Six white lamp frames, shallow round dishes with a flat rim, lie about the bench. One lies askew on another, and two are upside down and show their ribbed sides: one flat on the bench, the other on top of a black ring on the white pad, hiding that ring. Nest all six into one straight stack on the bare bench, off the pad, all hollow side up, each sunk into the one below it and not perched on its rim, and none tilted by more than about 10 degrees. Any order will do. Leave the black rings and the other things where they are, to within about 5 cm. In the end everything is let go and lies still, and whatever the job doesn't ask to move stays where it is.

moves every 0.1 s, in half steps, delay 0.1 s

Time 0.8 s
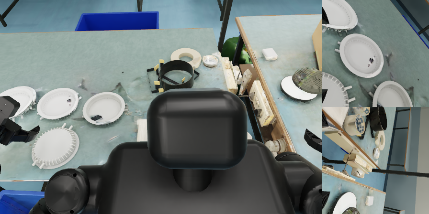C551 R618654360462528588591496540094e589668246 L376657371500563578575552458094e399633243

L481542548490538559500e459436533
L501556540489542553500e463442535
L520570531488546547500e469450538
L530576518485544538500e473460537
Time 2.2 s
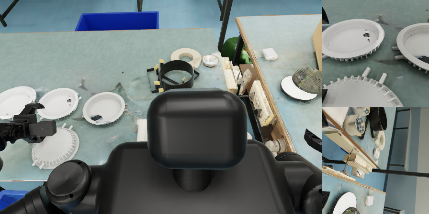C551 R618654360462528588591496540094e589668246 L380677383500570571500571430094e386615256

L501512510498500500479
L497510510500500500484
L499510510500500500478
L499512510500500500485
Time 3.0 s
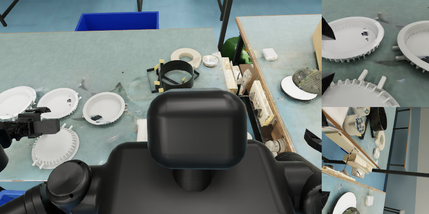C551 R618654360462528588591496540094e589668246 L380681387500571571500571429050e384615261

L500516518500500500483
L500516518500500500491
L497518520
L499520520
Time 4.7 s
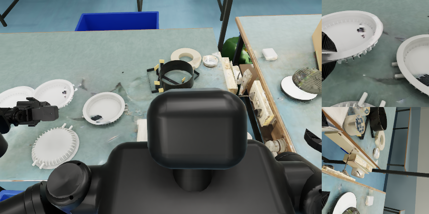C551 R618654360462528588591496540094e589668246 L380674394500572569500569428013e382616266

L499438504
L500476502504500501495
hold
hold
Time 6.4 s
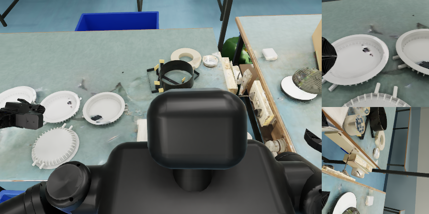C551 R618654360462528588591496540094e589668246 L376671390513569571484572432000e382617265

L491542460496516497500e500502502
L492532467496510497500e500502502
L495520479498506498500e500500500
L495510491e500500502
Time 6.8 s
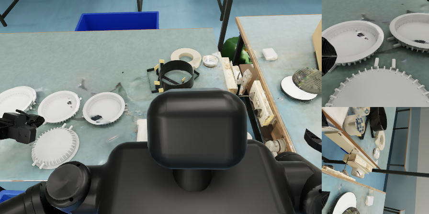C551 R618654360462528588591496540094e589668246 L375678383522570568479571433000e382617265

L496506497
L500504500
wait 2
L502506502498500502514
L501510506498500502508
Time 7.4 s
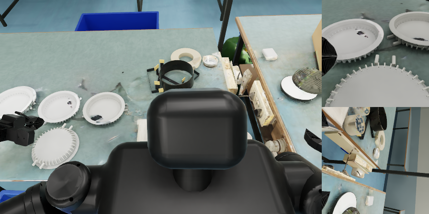C551 R618654360462528588591496540094e589668246 L374679382522570568479571433001e382617265

L503510506500500500509
L503510506
L501512508498500500509
L503512510498500502508
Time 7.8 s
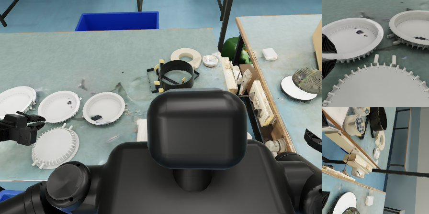C551 R618654360462528588591496540094e589668246 L375681384522570568479571433009e382617267

L502516514500500502516
L506520517500500500512
L504520515500500500509
L502518514
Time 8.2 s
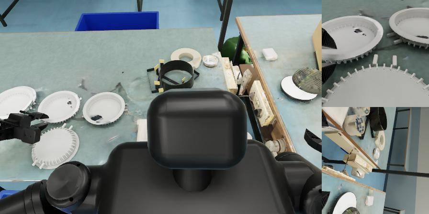C551 R618654360462528588591496540094e589668246 L376683387522570568478571433024e381617269

L502518514
L503512510
L501512508
L500514512
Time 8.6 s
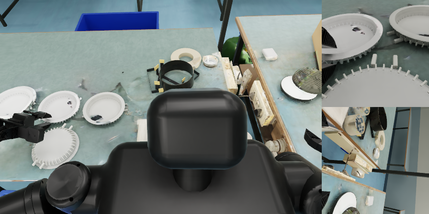C551 R618654360462528588591496540094e589668246 L377686389522570568478571433026e380618272

L503512510
L499508504498500500474
L498504502498500500474
L498502500500500500481
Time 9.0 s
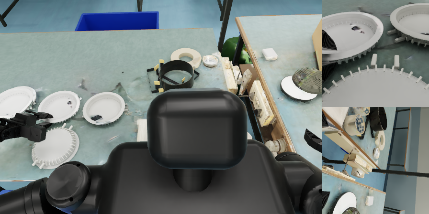C551 R618654360462528588591496540094e589668246 L377688391522570567478571433016e380618274

L500500500500500500487
L500500500500500500487
L500500500500500500487
L500466498
L500430498
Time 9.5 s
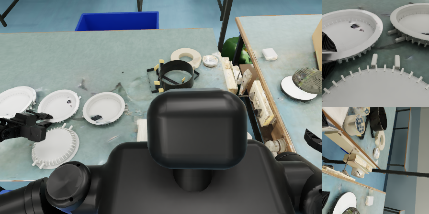C551 R618654360462528588591496540094e589668246 L377687390522571567478570432013e380618274

L497440506
L499472508
L500496500
hold
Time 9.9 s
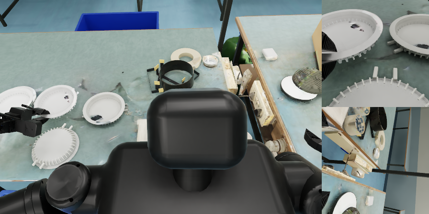C551 R618654360462528588591496540094e589668246 L377680390522571567478571433013e380617272

L500496502
L500496502
L500496502
hold
L500496502
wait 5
L500460500
L500420500
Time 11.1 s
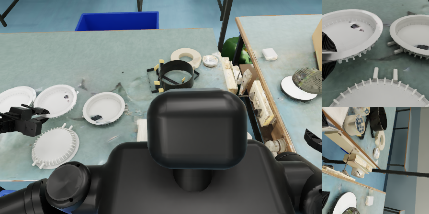C551 R618654360462528588591496540094e589668246 L377679390522571567478570432013e380617272

L499434504
L500478502
L501502496
L498504498
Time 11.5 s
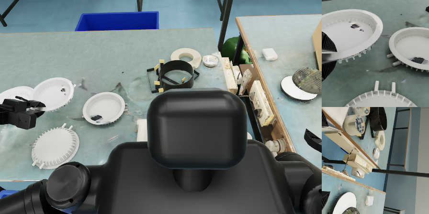C551 R618654360462528588591496540094e589668246 L377669391522570568478571433013e381617270

L498504498
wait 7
L510504501e500500500
L537510507498502502490e500498498
L577520511496506501490e500494500
L614526508494510501490e500492500
L637530501494512501490e500492500
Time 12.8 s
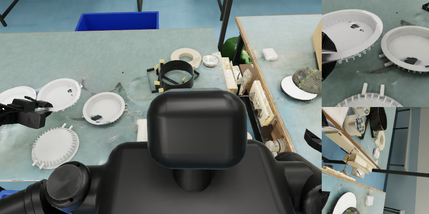C551 R618654360462528588591496540094e589668246 L386672392522572566477570432013e381616270

L653528491496512501490e500492500
L652522480496512501490e500492500
L639516473496510499490e500492500
L609510470498508498490e500494500
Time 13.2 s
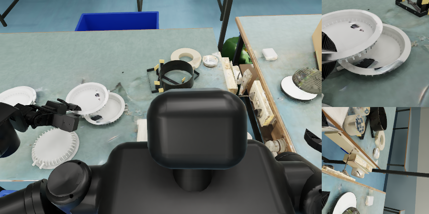C551 R618654360462528588591496540094e589668246 L413676391525574563472568432013e381615270

L574506478498506498490e500496500
L532504488e500498500
L506502497
hold
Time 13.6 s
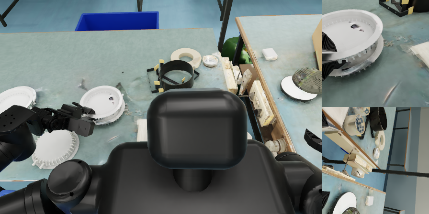C551 R618654360462528588591496540094e589668246 L425677387528574562471568432013e381614270

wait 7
L500502500
L500504498
L500508498
L500508500
L498508500
L498508500
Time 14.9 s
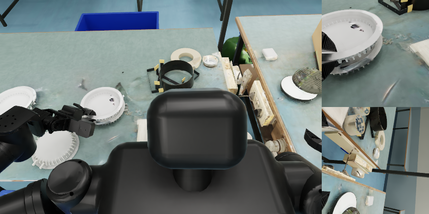C551 R618654360462528588591496540094e589668246 L425678387528574561471567432013e381614270

L498510498502500500490
L498506498
L498506498
L498508500
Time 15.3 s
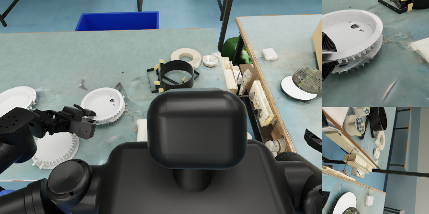C551 R618654360462528588591496540094e589668246 L425680387528573562470568433013e381614270

L498510500
L498508500
L498506500
L498506500
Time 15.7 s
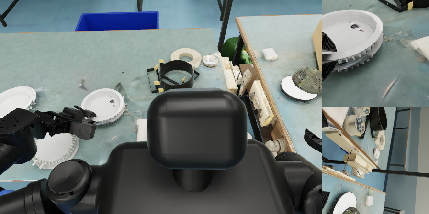C551 R618654360462528588591496540094e589668246 L425681387528573562471568433013e381614270

L500508500
L500508502
L498508500
L498508500
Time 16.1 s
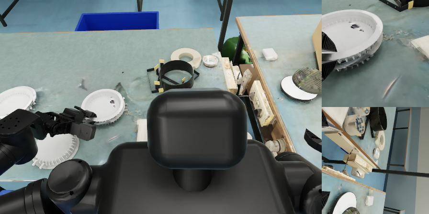C551 R618654360462528588591496540094e589668246 L425682387528573562471568433013e381614271

L498510500
L500500500
hold
hold
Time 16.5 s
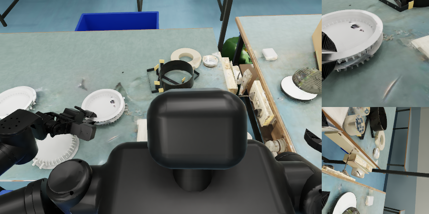C551 R618654360462528588591496540094e589668246 L425682387528573562471568433013e380614271

hold
hold
L498498500500502500490
L496496499500504498490
L496494499500504498490
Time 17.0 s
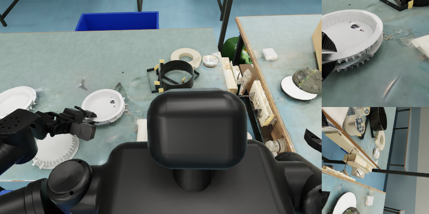C551 R618654360462528588591496540094e589668246 L425682387529573562470568433013e380614271

L494496503502506500490
L491496505502508500490
L489498507502510500490
L489498509502510500490
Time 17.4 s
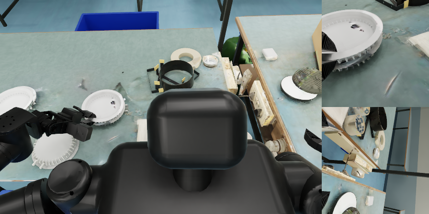C551 R618654360462528588591496540094e589668246 L425682387532573560467568435013e380614271

L491498509502508500490
L491496507502508500490
L493496507502510500490
L491498509502510500490
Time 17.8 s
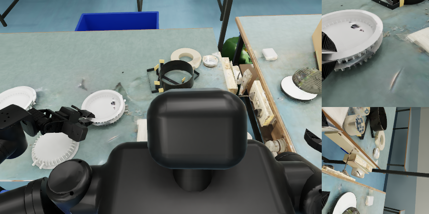C551 R618654360462528588591496540094e589668246 L423682387536573557462568437013e380614273

L491498509502510500490
L493498509502508500490
L493498509502508500490
L495500507502506500490
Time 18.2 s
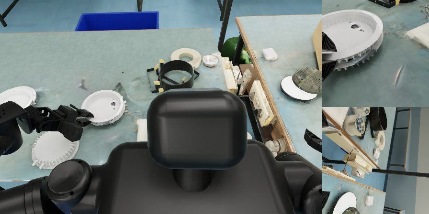C551 R618654360462528588591496540094e589668246 L422682388540573555458568440013e379614276

L495502507502504500490
L497504504
L497506504
L498506502
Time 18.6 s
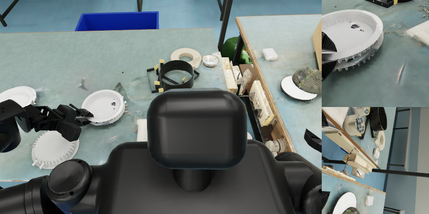C551 R618654360462528588591496540094e589668246 L422683389542573554456568442013e379614278

L498508500
L498508500
L500500500
hold
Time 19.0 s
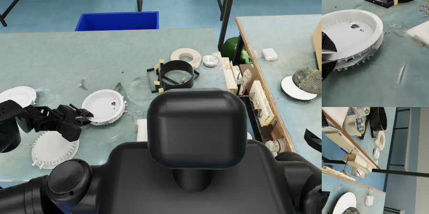C551 R618654360462528588591496540094e589668246 L422683389542573555457569442013e379614278

hold
hold
hold
L502500502500500500514
L502498502500500500513
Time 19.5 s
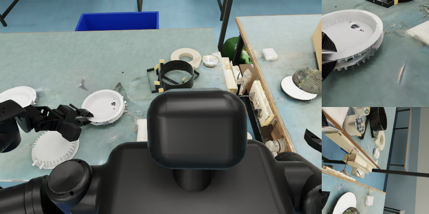C551 R618654360462528588591496540094e589668246 L422683389542573555457569442013e379614278

L490476486500500500512
L476458468500500500505
L475436476
L486428486
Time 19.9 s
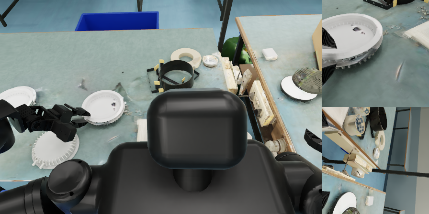C551 R618654360462528588591496540094e589668246 L419678385542573554457568441025e380614274

L495454495
L498482500
L500498500
hold
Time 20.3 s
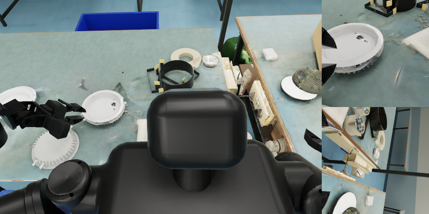C551 R618654360462528588591496540094e589668246 L418671384542573554457569441025e381614270

hold
L451496516502486502500e503506492
L333492544505448505500e507518479
L195494545507408505500e513536463
L281498519506436503500e509528475
L270506481504430499500e511534475
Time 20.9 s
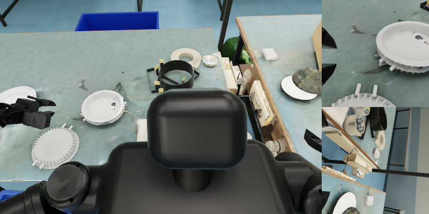C551 R618654360462528588591496540094e589668246 L382670391516572568479569431025e382618267

L240518450503418494500e513544478
L267524432503426492500e515540478
L410512465503470494500e507520493
L485502494
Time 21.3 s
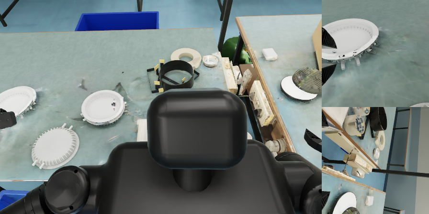C551 R618654360462528588591496540094e589668246 L341672383486571569513571430025e384624263

hold
hold
hold
L495510507
L492518515
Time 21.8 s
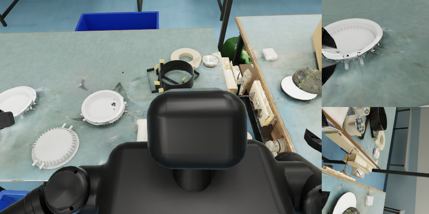C551 R618654360462528588591496540094e589668246 L339673382485570569515571431025e384624263

L493522521
L495522522
L493522521
L494512513
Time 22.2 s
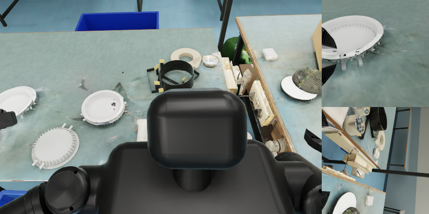C551 R618654360462528588591496540094e589668246 L338677386485570570515571431025e383624267

L497510510
L496512514
L498516518
L496516518
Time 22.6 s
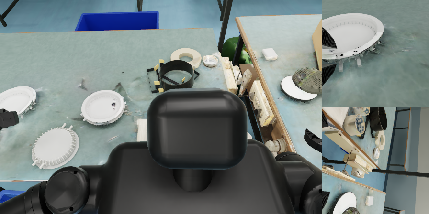C551 R618654360462528588591496540094e589668246 L337680388486570569515571431025e382624270

L496510512500500500475
L497504504500500500475
L500500502500500500483
L500500502500500502487
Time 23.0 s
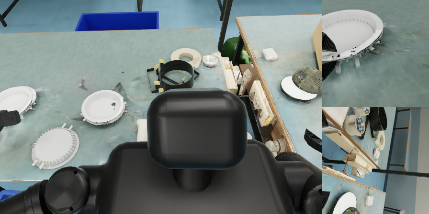C551 R618654360462528588591496540094e589668246 L336681390486571569515571431013e381623272

L500500502500500502487
L500500500500500500487
L500458500
L500416500
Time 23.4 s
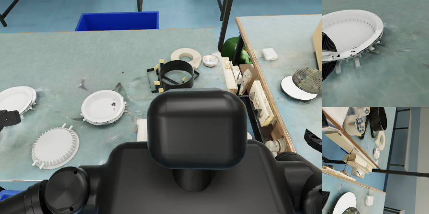C551 R618654360462528588591496540094e589668246 L336681390485571569515571431013e381623272

L499384508
L501382510
L499384506
L499384506
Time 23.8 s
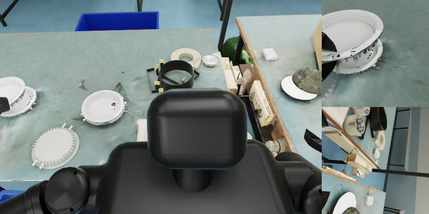C551 R618654360462528588591496540094e589668246 L336662389486572568516569430013e381622271

L499426508
L501468510
L501496504
L502496502
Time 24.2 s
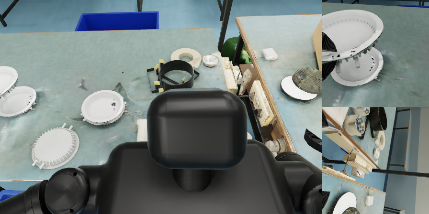C551 R618654360462528588591496540094e589668246 L336650390485571569515571431013e381621271

L502496502
L500496502
L500496502
L500496502
L500496502
L500496502
L500496502
L500496502
L500496502
L500496502
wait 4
L535512513498510502490e500502502
L626542537495538505490e499508504
L743580551493572507490e501514508
L831602529491592505490e501518510
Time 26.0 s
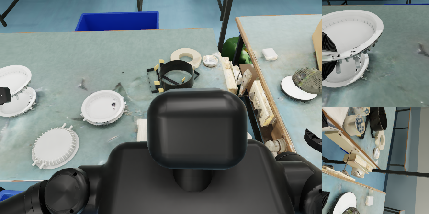C551 R618654360462528588591496540094e589668246 L353655395496571570501570429013e381622272

L716566503494558501490e501512504
L712556472496558497490e501512504
L731554449499564494490e501514504
L712550438495558493490e501510504
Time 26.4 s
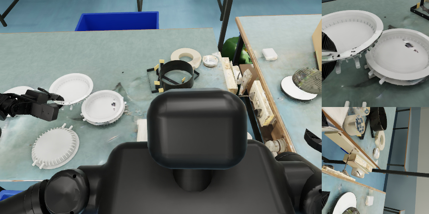C551 R618654360462528588591496540094e589668246 L403668395528573562467569435013e381625273

L585520469498522498490e500504502
L519506493
L500504498
L500504498
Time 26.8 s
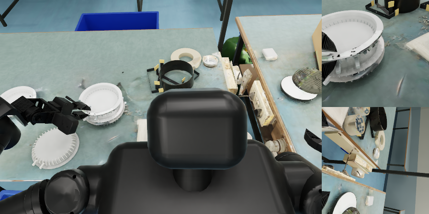C551 R618654360462528588591496540094e589668246 L422672389540573556457569441013e381626274

L500504498
L500504498
L501504496
L501504496
L500504498
L498504498
L498504498
L498504498
L498504498
L498504498
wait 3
L500504498
L500506498
L500506498
L500506498
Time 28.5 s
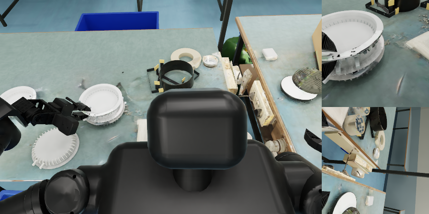C551 R618654360462528588591496540094e589668246 L422673389540573556457569441013e381626274

L500508498
L500508498500500498490
L500508500
L498506500
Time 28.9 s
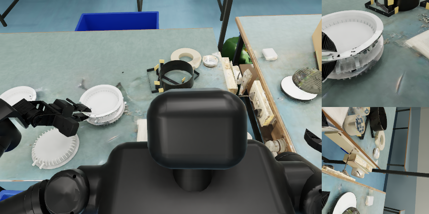C551 R618654360462528588591496540094e589668246 L422675389540572556458569441013e381626273

L500506500
L502506500
L502508500
L500508500
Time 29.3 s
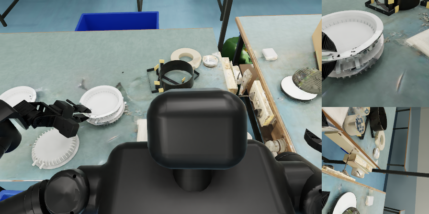C551 R618654360462528588591496540094e589668246 L422676389541572556458569441013e381626273

L500508500
L500508500
L502506500
L500508500
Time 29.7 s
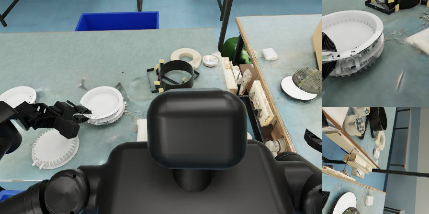C551 R618654360462528588591496540094e589668246 L421677389541572556458569441013e381626273

L500508500
L500510500
L500512500
L500500500
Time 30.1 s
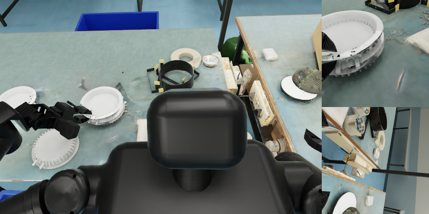C551 R618654360462528588591496540094e589668246 L421678389541572556458570442013e381626273

L500500500
hold
hold
hold
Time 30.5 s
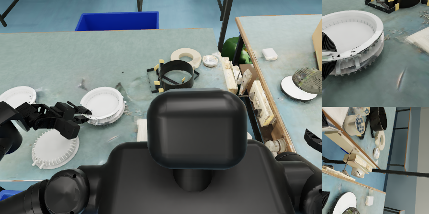C551 R618654360462528588591496540094e589668246 L421678389541572556458569441013e381626273

L502498502502500500514
L502498502502500500513
L490476486500500500511
L480456469500500500505
L479436475
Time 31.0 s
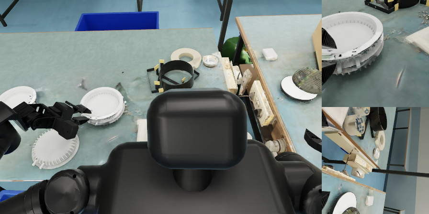C551 R618654360462528588591496540094e589668246 L420676387541572556458569441024e382626272

L486430484
L495454493
L498482498
hold
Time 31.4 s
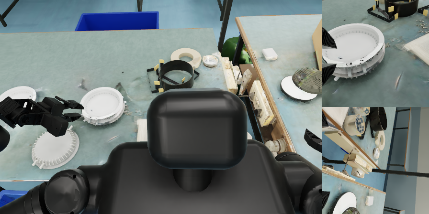C551 R618654360462528588591496540094e589668246 L418666384541572556458570442025e383627268

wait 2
L481500509500494498500e500502502
L425508534500476498500e499504504
L349522556501452496500e499508508
L288536560501436496500e499510510
